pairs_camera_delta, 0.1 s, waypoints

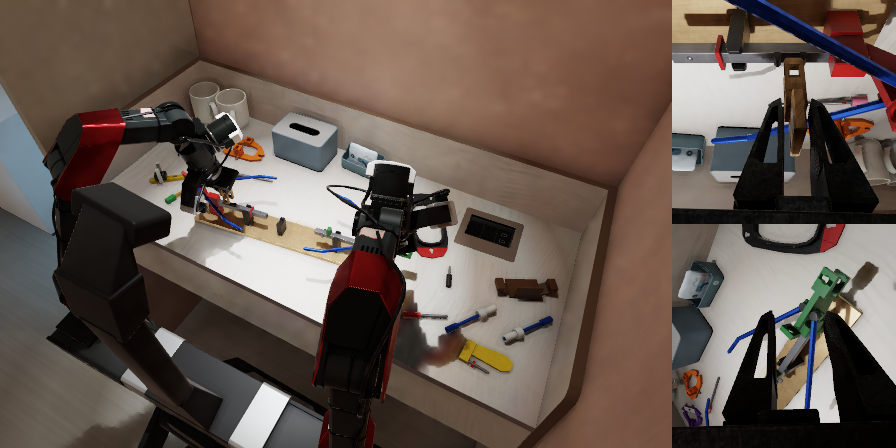R 131 2 872, 34 0 94, 19 98 -7, 28. L -259 -78 1063, 11 39 91, -93 -27 23, 13. Camera 854, 0 -67 -74

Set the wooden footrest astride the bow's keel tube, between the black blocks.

R: position x=+0 y=+0 z=+0 rotation rx=+0.2 ry=+0.1 rz=-0.1 grip=-1 | L: position x=+2 y=+6 z=+5 rotation rx=+0.1 ry=+0.0 rz=-0.1 grip=-13
